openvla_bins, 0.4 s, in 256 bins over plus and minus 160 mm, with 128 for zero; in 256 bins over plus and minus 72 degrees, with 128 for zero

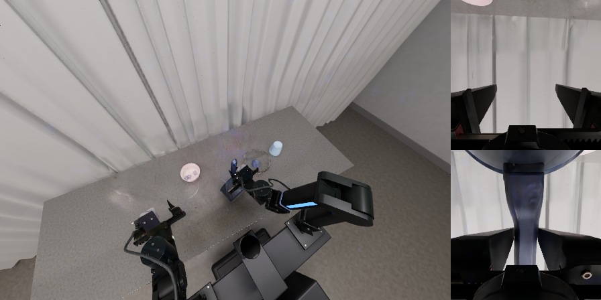R 36 96 701, -62 -52 59, -77 54 -34, 30. L -250 219 545, -49 -51 70, -85 45 -27, 85. Camera 884, 0 -52 -85

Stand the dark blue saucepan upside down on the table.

109 110 143 115 137 122 0 128 128 128 128 128 128 255
